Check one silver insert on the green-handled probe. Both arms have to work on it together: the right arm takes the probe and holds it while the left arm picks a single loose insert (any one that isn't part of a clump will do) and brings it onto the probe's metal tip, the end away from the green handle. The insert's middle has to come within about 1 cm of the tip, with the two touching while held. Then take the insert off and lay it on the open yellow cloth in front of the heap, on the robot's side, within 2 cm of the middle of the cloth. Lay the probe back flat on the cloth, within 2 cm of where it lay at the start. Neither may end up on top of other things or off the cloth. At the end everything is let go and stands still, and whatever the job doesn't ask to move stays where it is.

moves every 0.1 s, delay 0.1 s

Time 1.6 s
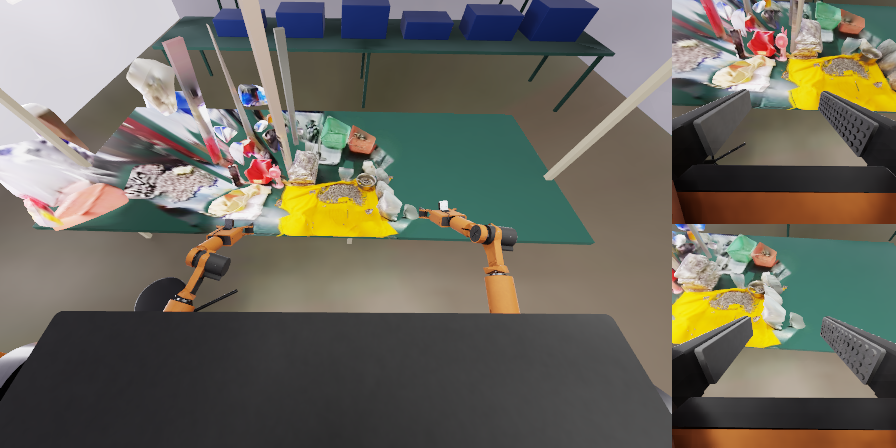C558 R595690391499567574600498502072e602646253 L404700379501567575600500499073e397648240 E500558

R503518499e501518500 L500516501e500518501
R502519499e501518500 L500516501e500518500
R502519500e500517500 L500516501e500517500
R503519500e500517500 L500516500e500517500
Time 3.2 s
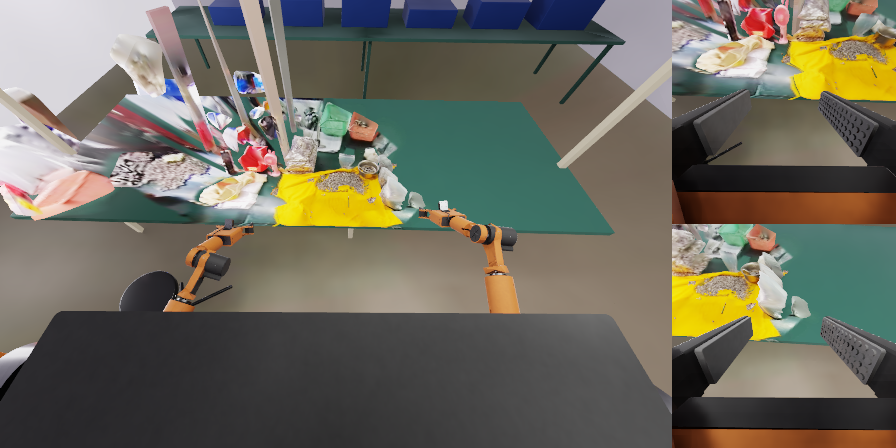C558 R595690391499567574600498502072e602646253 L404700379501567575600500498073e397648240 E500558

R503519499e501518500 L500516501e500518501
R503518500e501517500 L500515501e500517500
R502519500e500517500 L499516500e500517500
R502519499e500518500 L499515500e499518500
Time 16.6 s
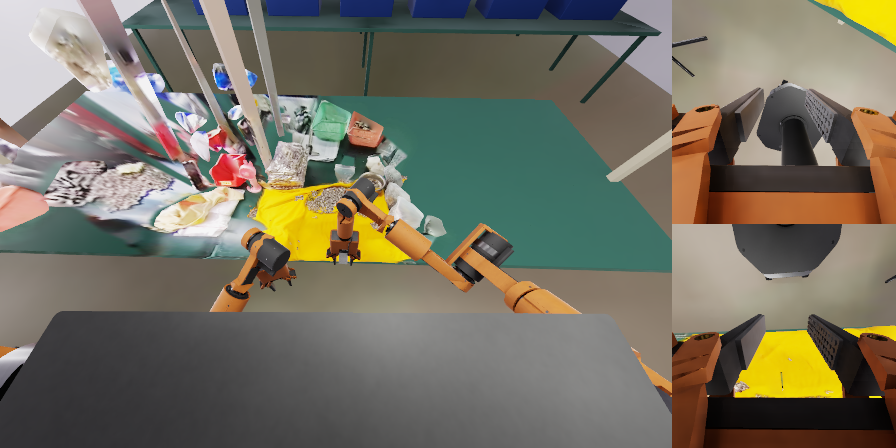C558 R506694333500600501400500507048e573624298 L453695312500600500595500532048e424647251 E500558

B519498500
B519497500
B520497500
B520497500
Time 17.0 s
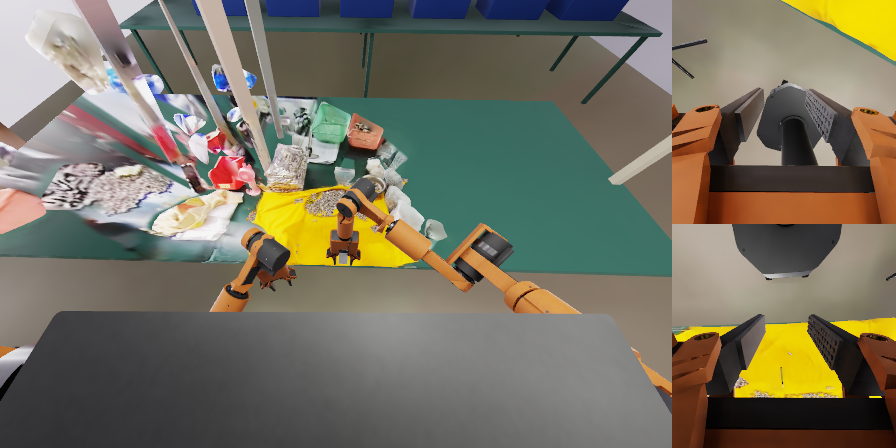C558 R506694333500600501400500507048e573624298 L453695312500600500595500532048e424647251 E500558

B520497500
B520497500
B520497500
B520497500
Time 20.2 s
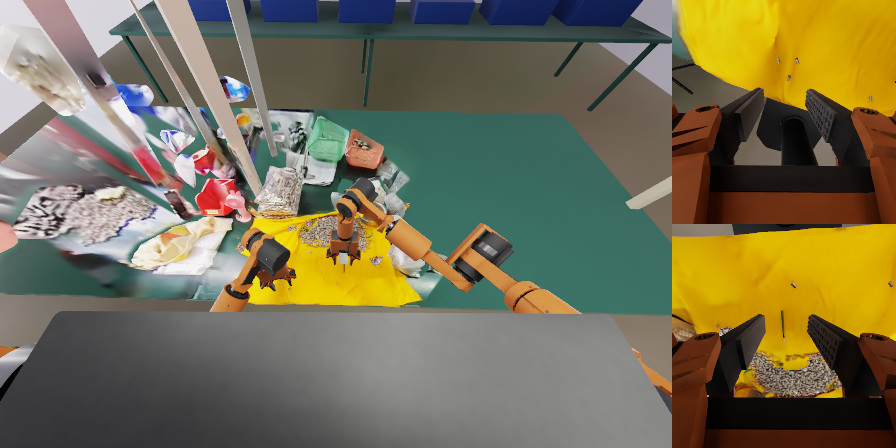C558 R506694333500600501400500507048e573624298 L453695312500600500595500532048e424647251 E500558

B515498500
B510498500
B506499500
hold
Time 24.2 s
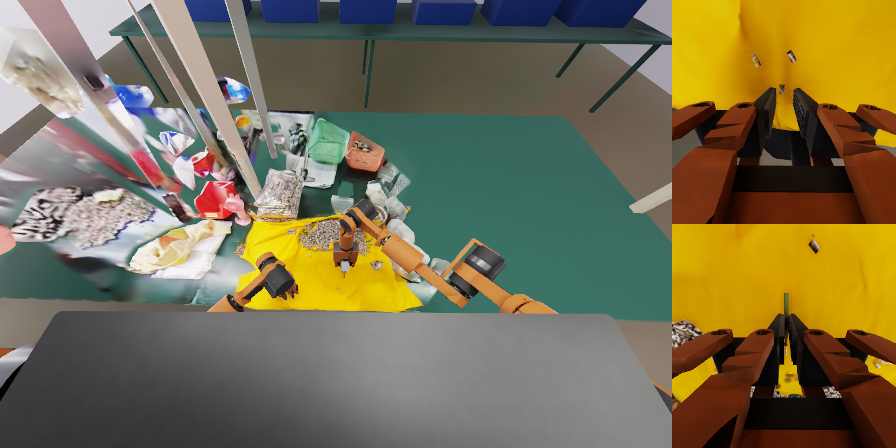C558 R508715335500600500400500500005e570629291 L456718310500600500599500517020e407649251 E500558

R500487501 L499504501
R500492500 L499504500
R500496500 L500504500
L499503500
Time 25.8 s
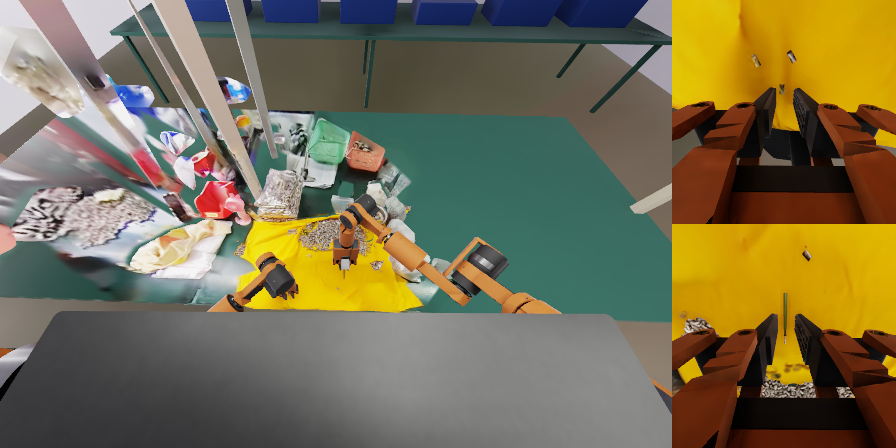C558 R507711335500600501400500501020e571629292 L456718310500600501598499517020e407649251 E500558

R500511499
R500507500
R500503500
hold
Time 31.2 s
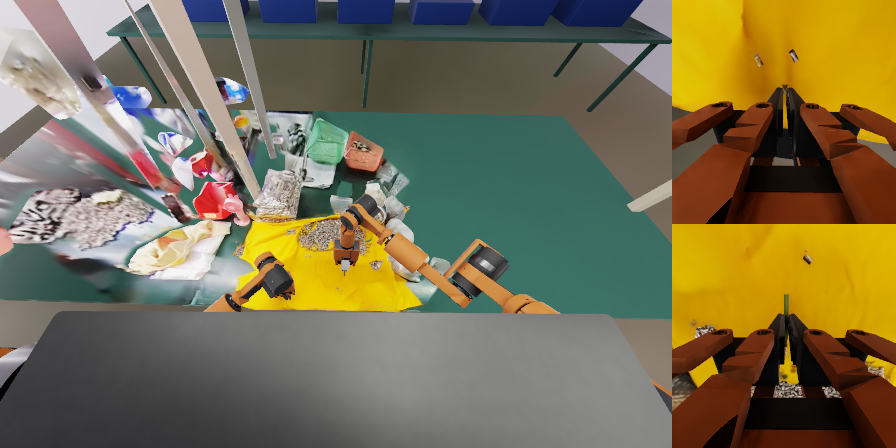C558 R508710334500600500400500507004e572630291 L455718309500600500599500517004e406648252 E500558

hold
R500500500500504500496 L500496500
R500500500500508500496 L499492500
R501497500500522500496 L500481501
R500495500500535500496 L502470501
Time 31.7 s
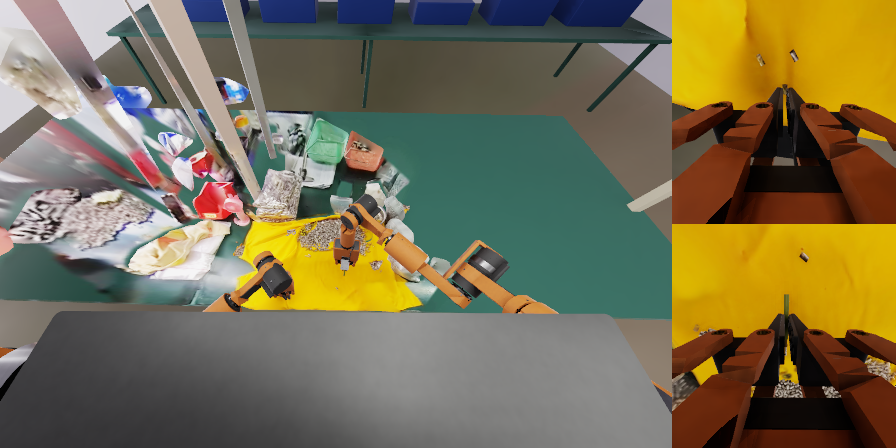C558 R508709334500600501402500519004e571630290 L454715309500600500599500517004e406648252 E500558

R499494499500541500496 L510473503501499497496
R500493499500545500496 L516479505502498494496
R500493500499545501496 L522488507503496492496
R499493500498545502496 L526496508504496491496
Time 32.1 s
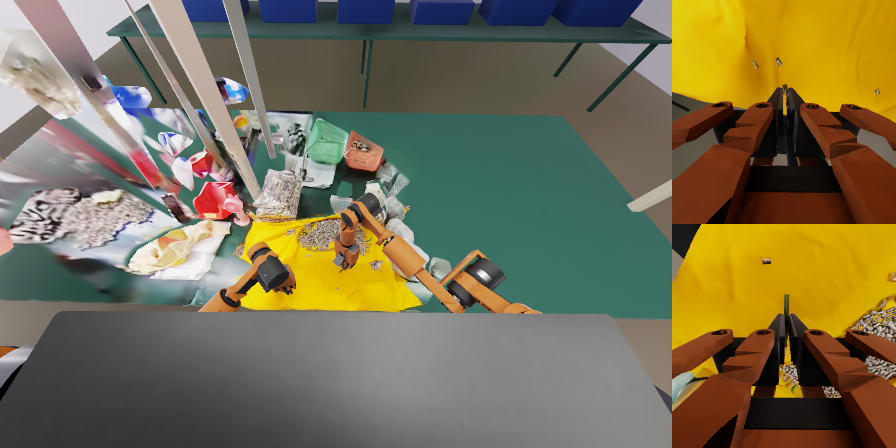C558 R508706334500600500435500576004e568632286 L459704311506600502598494519004e409648253 E500558

R496494501495546506496e499503494 L527499508503496490496
R494495502493546509496e503504494 L528500508503496490496
R487497507491545509496 L528500508503496490496
R479498510488545509496 L527500509503496490496e498501498
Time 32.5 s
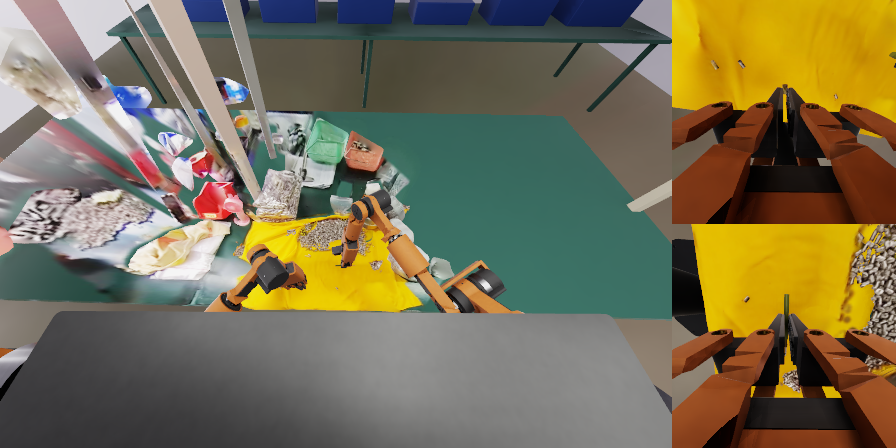C558 R506703335489599495502505600004e566633283 L471704315520598508595478524004e412649250 E500558

R475499512486545509496 L527501508502496491496e496501499
R473500514484544508496 L527501508502496491496
R473499514483541507496e490486515 L527500509502496491496
R473498514483538506496e494486517 L527500508502496491496
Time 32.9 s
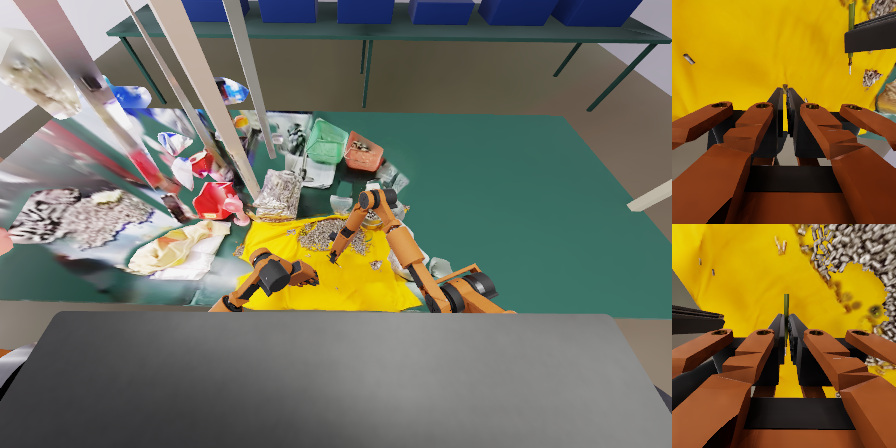C558 R495703341470595487563530572004e560629285 L483704319533593513589464529004e412649249 E500558

R479500511486528504496 L522500510502497493496e498500503
R482499509490519503496 L517501511501498495496e495500511
R489499504494510502496 L508500512
R495500500498503501496 L502500511500499499496
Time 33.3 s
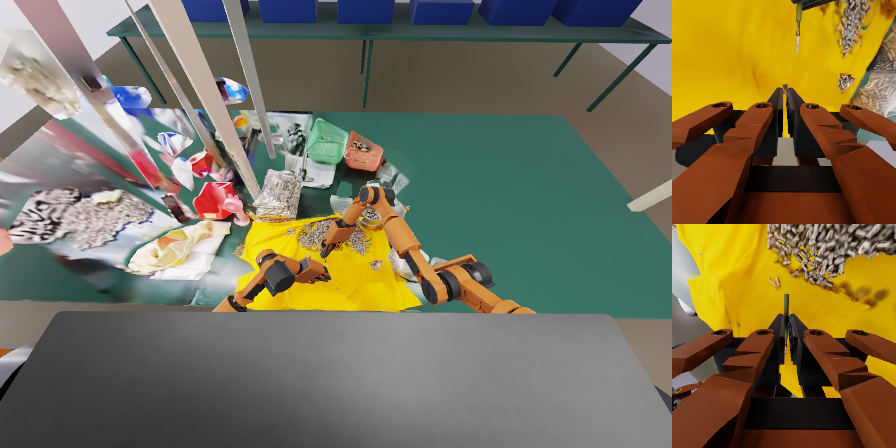C558 R487703345459590484582544536004e557624290 L493703323542589517584455531004e413649249 E500558

R498500499 L500500509
R500500498 L499500506e492499511
L499500503e490499510
Re506501504
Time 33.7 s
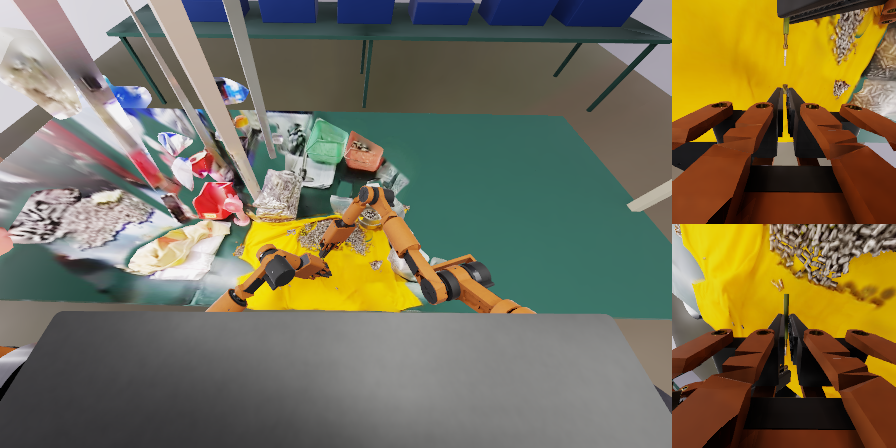C558 R486703345458589484583545534004e557624290 L493703326542589517583454532004e412648253 E500558

Re506501504
R501501501
hold
hold
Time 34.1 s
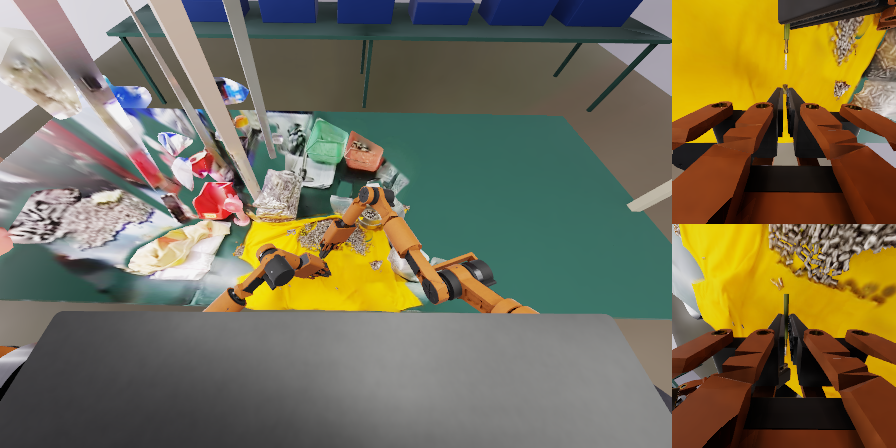C558 R486703344458589483583545533004e558624290 L493703326542589517583455532004e411648254 E500558

hold
hold
hold
hold
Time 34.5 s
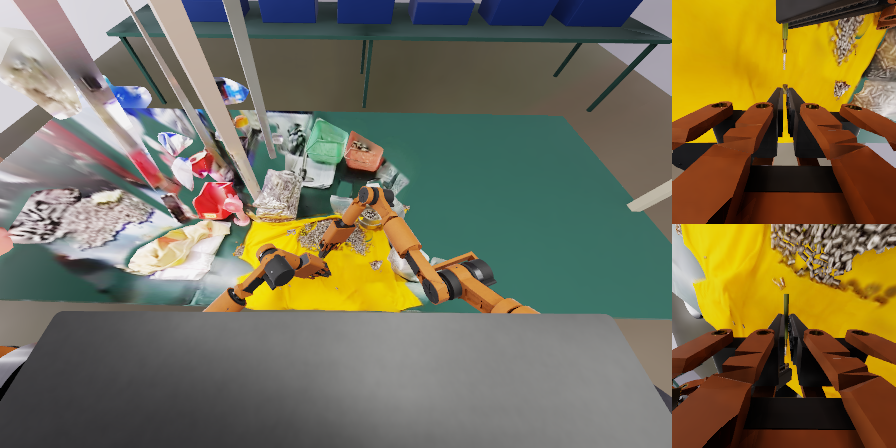C558 R485703344458589483582545534004e558624290 L493703326542589517583455532004e411648254 E500558

L499501501
L498501502
L498501505
L497501507
L497501505e493499509
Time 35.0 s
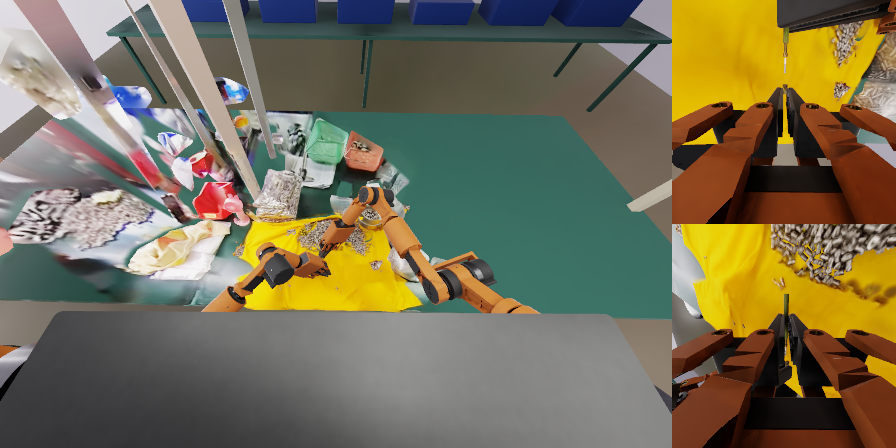C558 R485703344458589483582545534004e558624290 L492703327542589517583455533004e410648255 E500558

L499501502e492499508
hold
hold
hold
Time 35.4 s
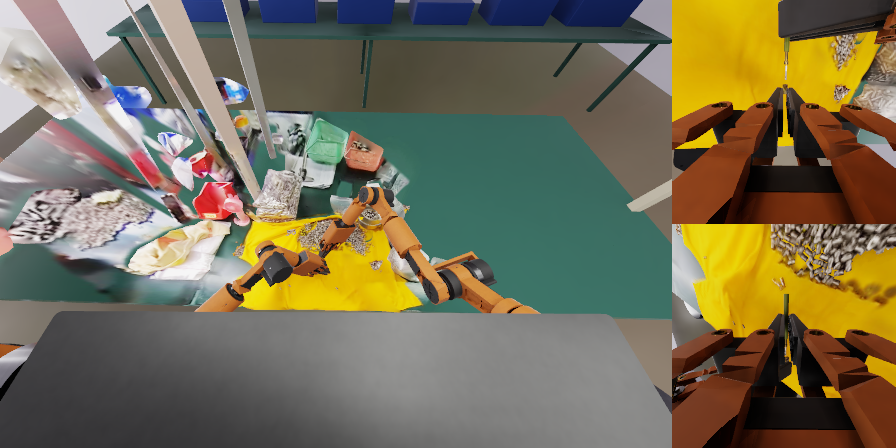C558 R485703344458589483582545534004e558624290 L491703329542589517583455532004e408647257 E500558

hold
L499500501
L499499501
L499499502
L498500503
L498500503
L499500502
L499500502
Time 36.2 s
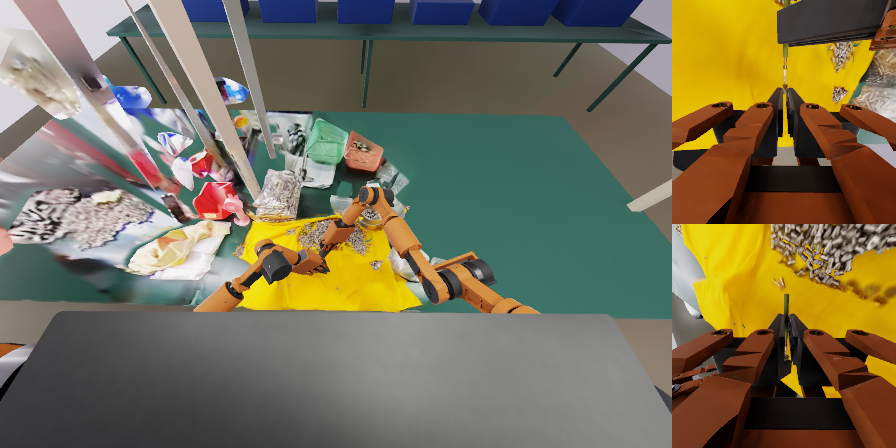C558 R485703344458589483582545534004e558624290 L491703330542589517583454532004e408647258 E500558

hold
L499501502
L499501502e495499506
Le495499505
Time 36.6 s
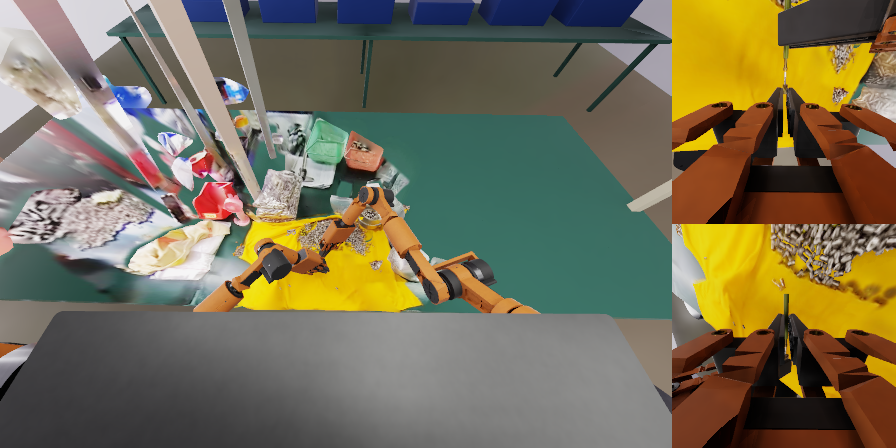C558 R485703344458589484582545534004e558624290 L491703330542589517583454533004e407647259 E500558

hold
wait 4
R500500501 L501500498
R500500502 L502500496
R499500504 L502500494
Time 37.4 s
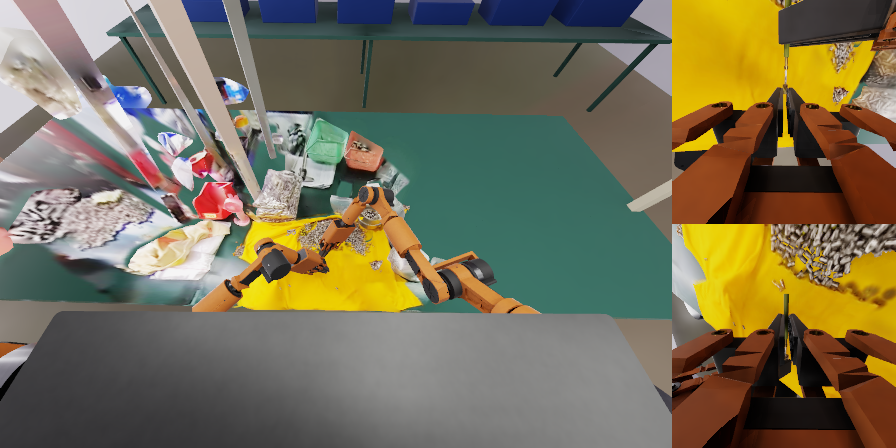C558 R485703345458589484582545534004e558624291 L491703330542589517583454532004e406647259 E500558

R499500504 L503501491
R508500504503494500496 L503501496500502501496
R517501503507487500496 L501501501500504503496
R529501503513475500496 L500500505501507506496
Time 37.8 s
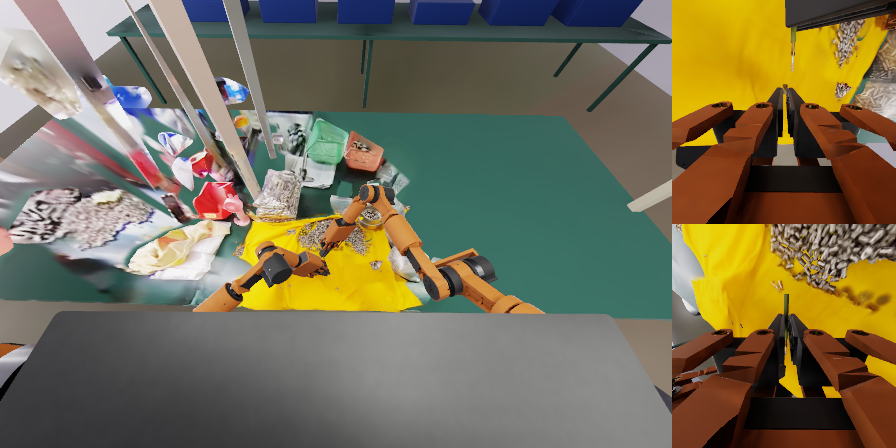C558 R487703346459590484580544541004e560624292 L491703328541590516584456531004e407647259 E500558

R538501503517464499496e529512501 L500500509502511508496
R541501503518460498496e532510504 L500500511502513509496
R542502502518457498496 L500499511502513509496
R536501501516457499496 L500499511502514509496
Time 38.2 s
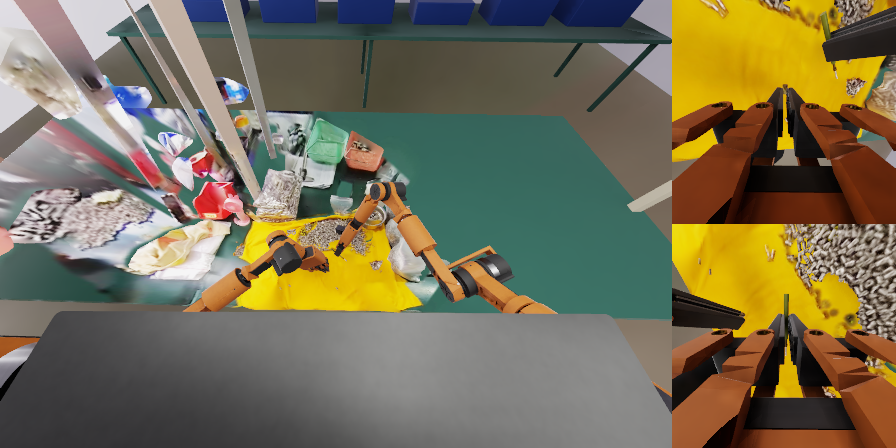C558 R503703347468594487543526587004e570628292 L491704331532594512593466515004e409644270 E500558

R531501499516457498496 L500500511502514509496
R521501495514457497496 L500499511501513509496e518489522
R515501492513456496496 L500499511500514509496e520488520
R510501490512455496496 L501499510499514509496
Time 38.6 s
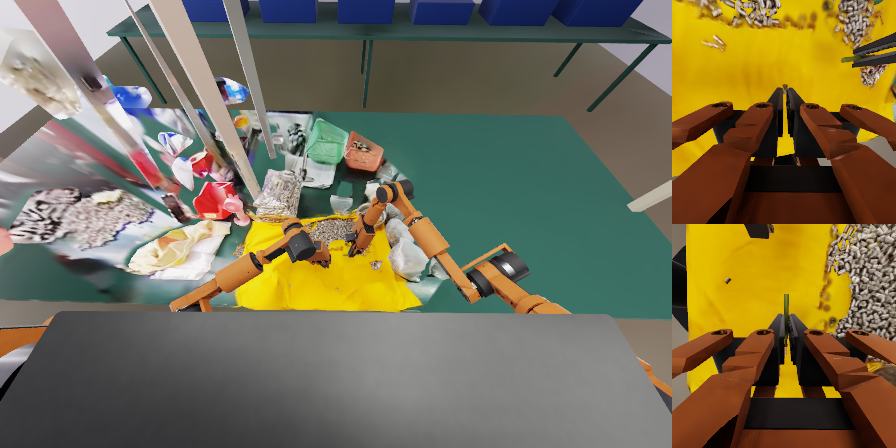C558 R514703345480598492476503597004e580630293 L490704335521597508598480493003e414638281 E500558

R506501489510454496496 L501499510499513508496
R506502489509455495496 L500501511499514508496
R506503490508454494496 L499503511499514508496
R506506491506457494496 L501509510499513507496e519487513
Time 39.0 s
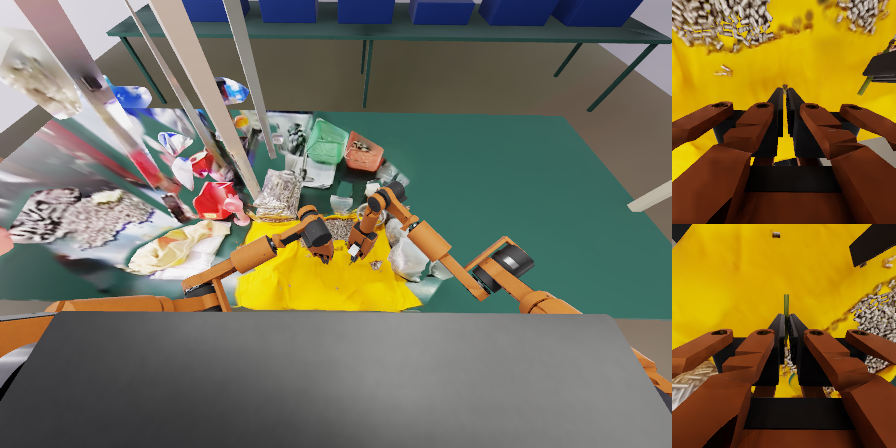C558 R517704340491600496418495557004e584629294 L490705340509600503596492472003e421632291 E500558

R505510491505461495496 L501516509498512507497e522488509
R504512493503471496496 L501519505498509505497
R503513496501481496496 L501520504499506503497
R501510498501490498496e493506491 L501517503500503501497
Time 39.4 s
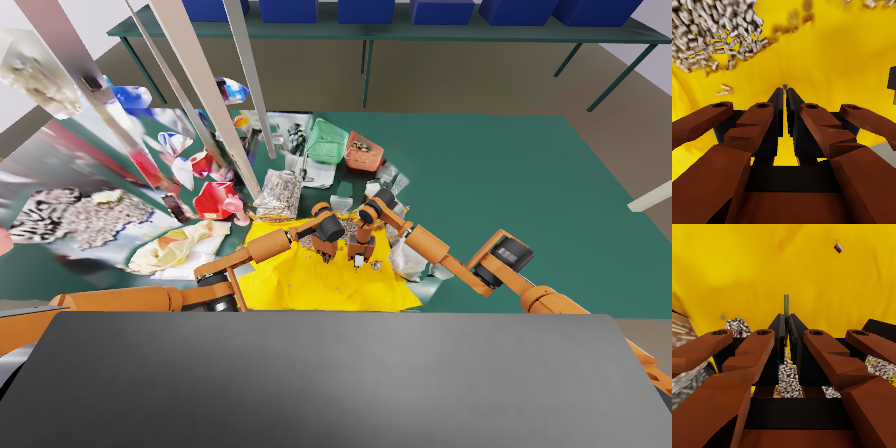C558 R519708337500600500400500507004e585628296 L490711343501600500590499457003e429627295 E500558

R501508499501497500496e494509488 L500513501
R501505500 L500507500
R500502500 L500503500e506501496
Le505501496
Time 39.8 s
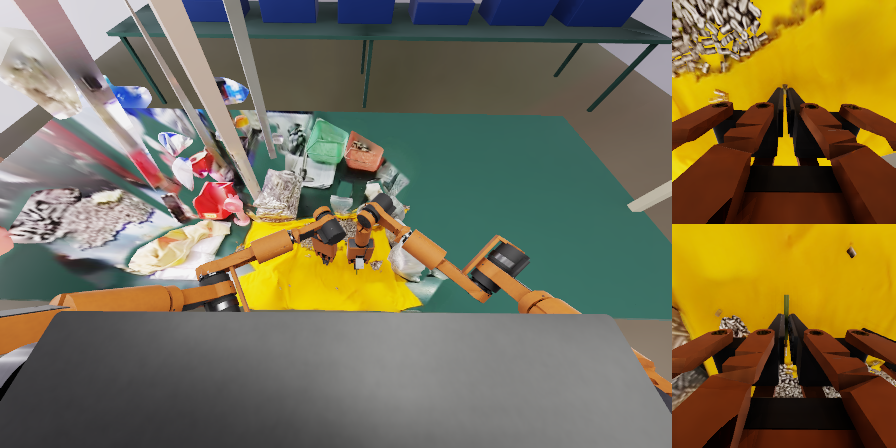C558 R520710336500600501400500501004e584630294 L490716343500600500590500456003e430626296 E500558

hold
hold
hold
L501502500
L503503500
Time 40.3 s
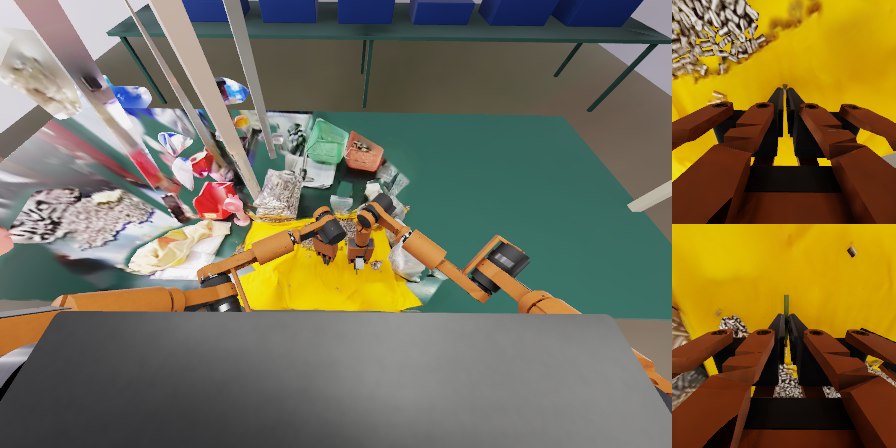C558 R520710336500600501400500501004e584630294 L490716343500600500590499456003e431627295 E500558

L504504500500501501497
L504505501
L503503501
Re495503495
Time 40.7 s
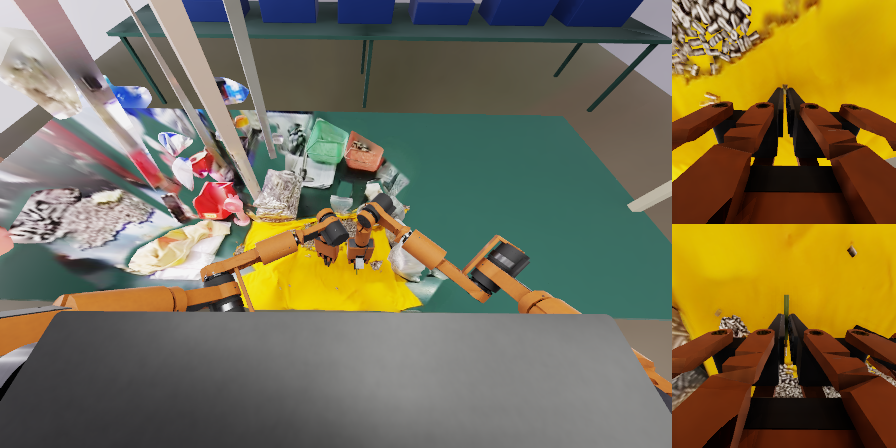C558 R520710336500600501400500501004e584630294 L491718343499600499589500455003e433626295 E500558

Re495503495 L500501500500500500515
L500501500500500500515
L500501500500500500513
hold
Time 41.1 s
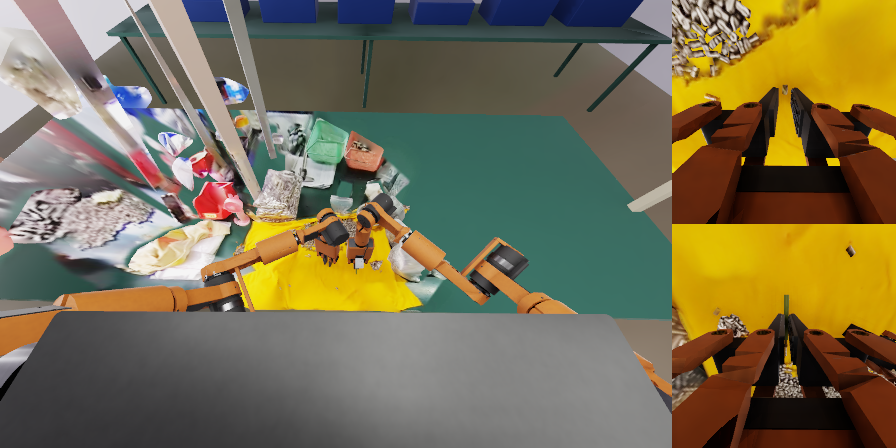C558 R519710336500600501400500500004e583631293 L491718343499600499589500455015e433626295 E500558

hold
hold
hold
L500497500
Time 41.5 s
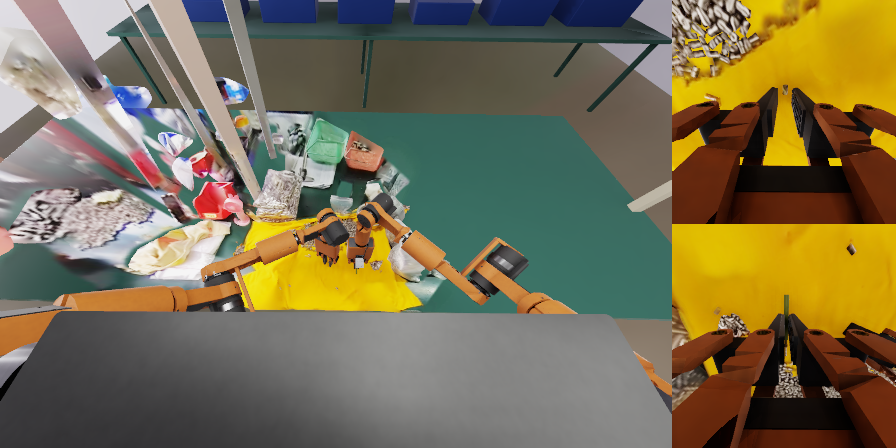C558 R519710337500600501400500501004e583631293 L491718343499600499589500455016e433626295 E500558

L500494500
L500481500
R499501500 L499470500
R488501500 L487466501500500500519
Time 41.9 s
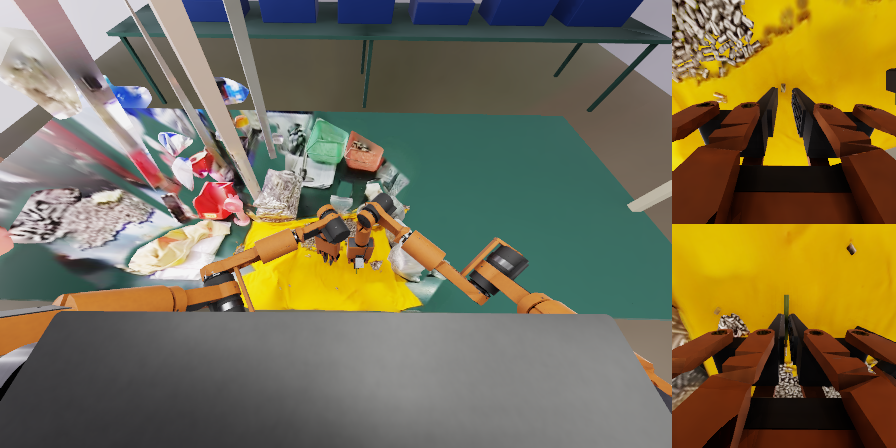C558 R519710337500600501400500501004e582630293 L492712343500600500589500454016e432626295 E500558

R478500500 L476464500500500500519
R474501500 L469471500500499500512
R474502500 L466479500
R482507500 L474488500
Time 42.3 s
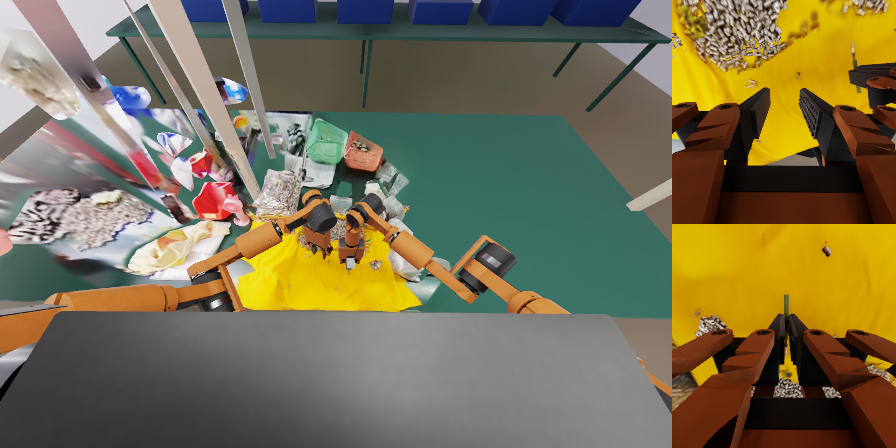C558 R511711336500600500400500500004e575629293 L482697344500600500589500454034e424627296 E500558

R490512500 L485495500
R496514500 L493499500
R499515499 L498500500
R500512499
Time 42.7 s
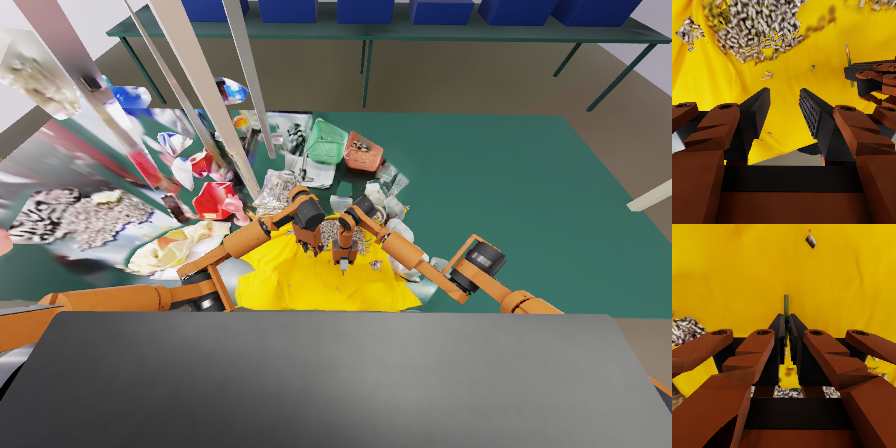C558 R507715337500600501400500501004e570628293 L476695344500600500589500455034e418628297 E500558

R500509500
R500505500
R500503500e495502496
Re495501496
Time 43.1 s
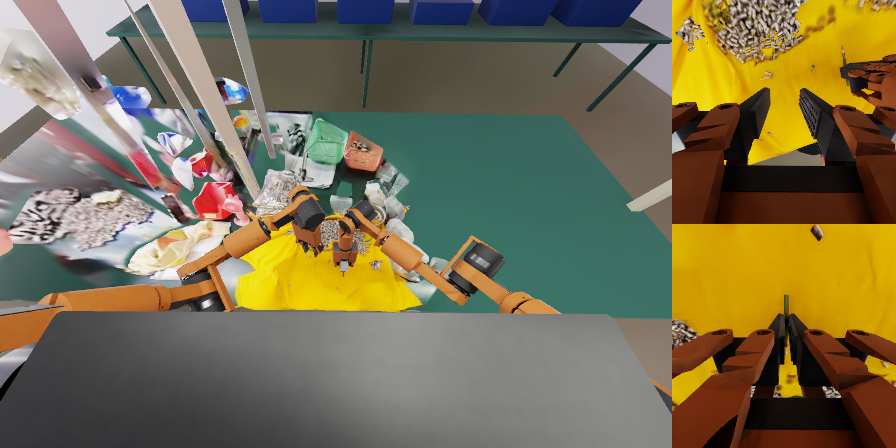C558 R507718337500600501400500501004e570629292 L476695344500600500589500455034e418628297 E500558

hold
hold
hold
R499500500499500500515
R499501500499500500515
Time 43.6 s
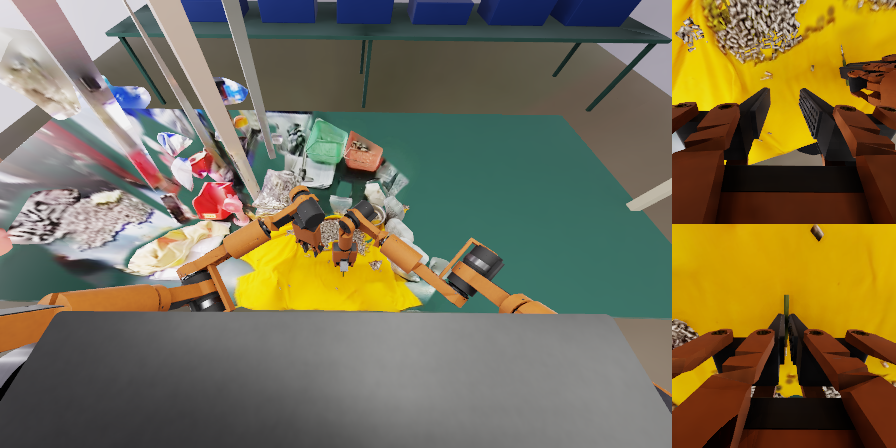C558 R507718337500600501400500501005e569629291 L476695344500600500589500455034e418628296 E500558

R500501500500500500513
hold
hold
hold
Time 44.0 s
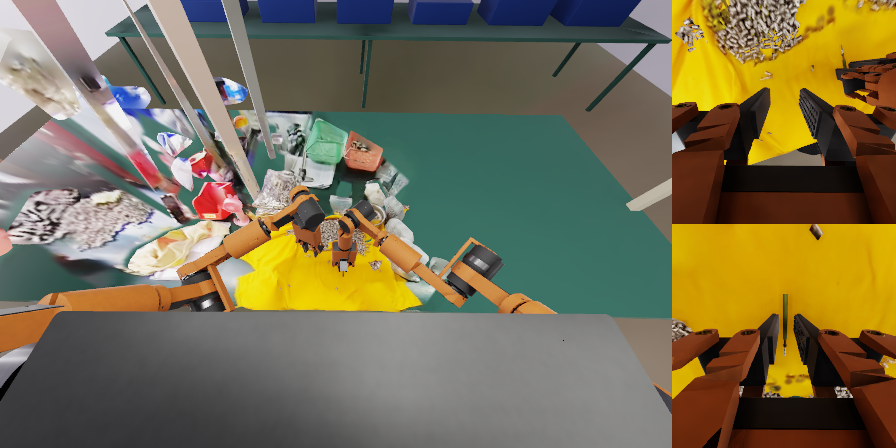C558 R507718337500600501400500501017e569629291 L476695344500600500589500455034e418628296 E500558

hold
R500497500
R500494500
R500481500
R500469501
R503465501500499500518
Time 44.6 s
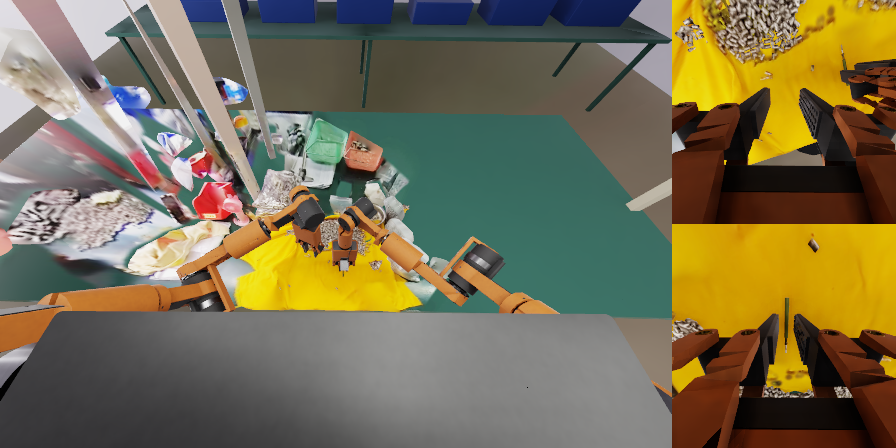C558 R507713336501600500400501500017e570628292 L476695344500600500589500455034e418628296 E500558

R505463501500500500518
R506470501500500500512
R506478501
R504487501
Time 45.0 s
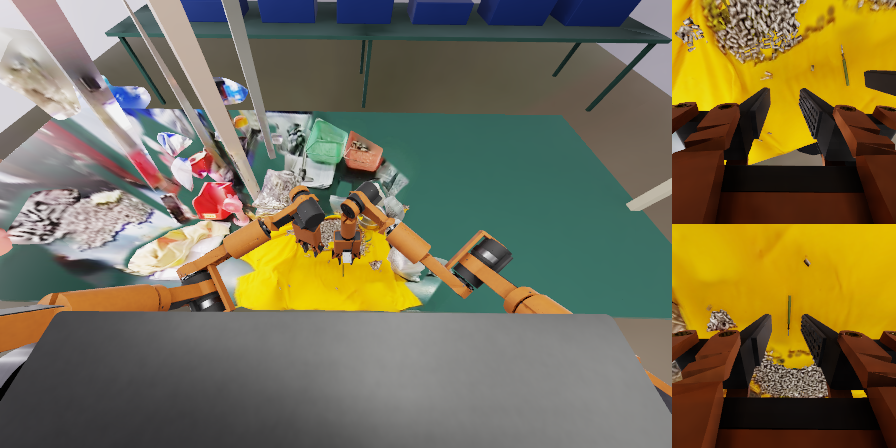C558 R509699336501600500400501499034e572627295 L476695344500600500589500455034e418628296 E500558

R502494501
hold
hold
hold
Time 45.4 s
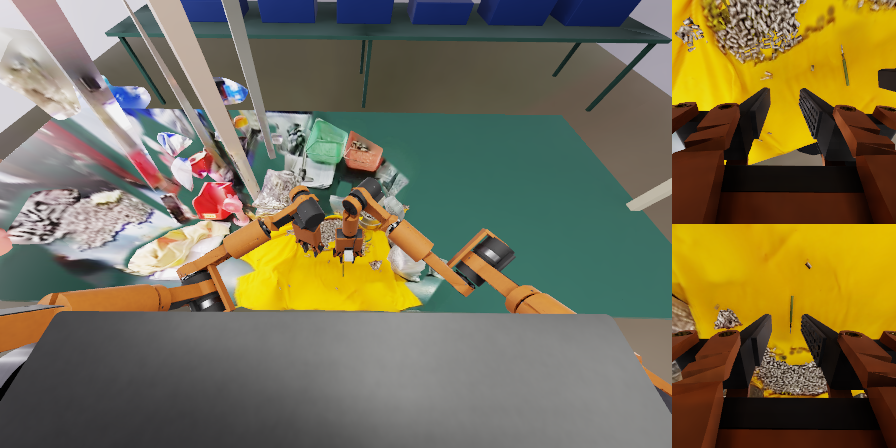C558 R510697336501600500400501499034e573626296 L476695344500600500589500455034e418628296 E500558

hold
hold
hold
hold
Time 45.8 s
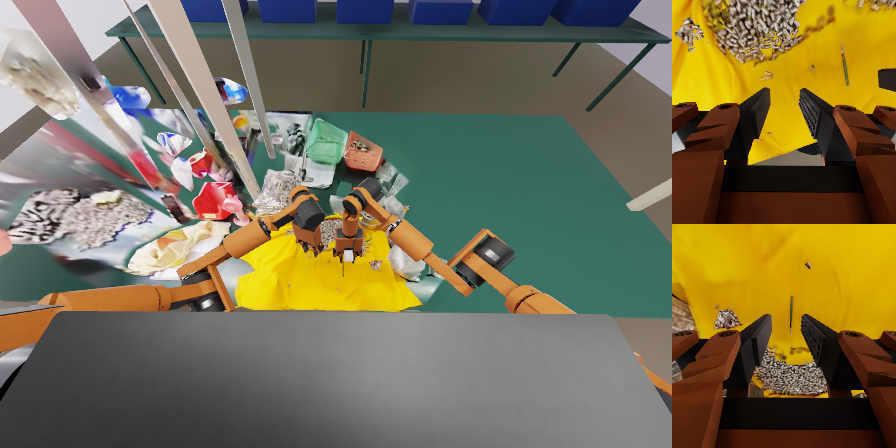C558 R510697336501600500400501499034e573626296 L476695344500600500589500455034e418628296 E500558

hold
hold
hold
hold
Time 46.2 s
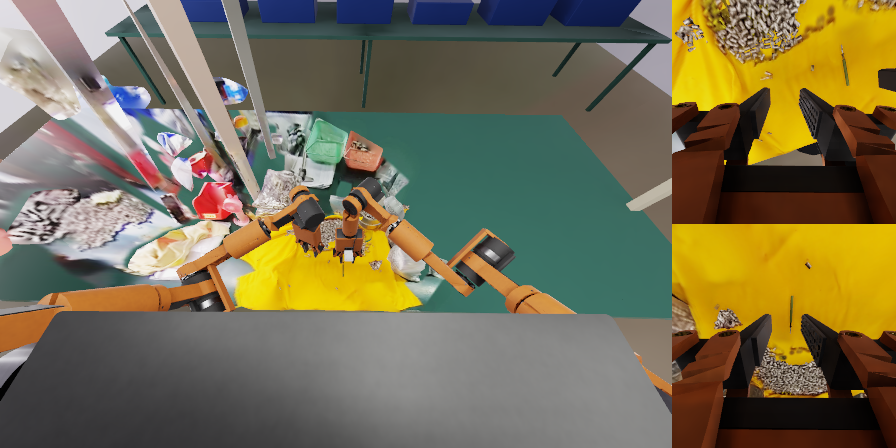C558 R510697336501600500400501499034e573626296 L476695344500600500589500455034e418628296 E500558

hold
hold
hold
hold
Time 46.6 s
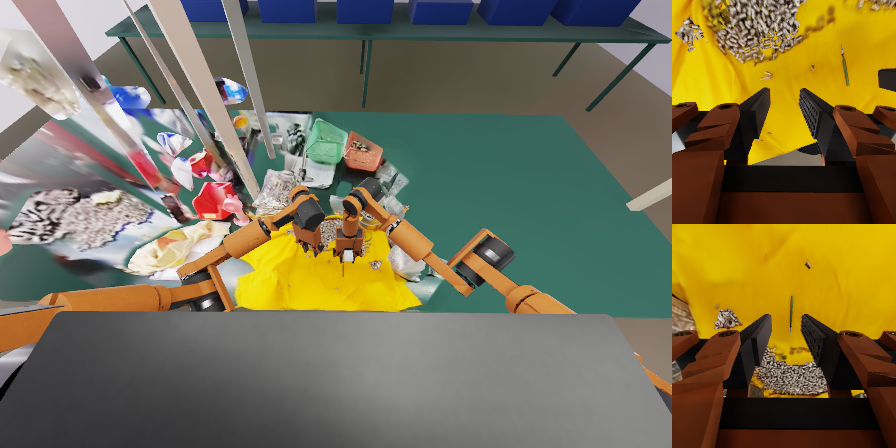C558 R510697336501600500400501499034e573626296 L476695344500600500589500455034e418628296 E500558

done
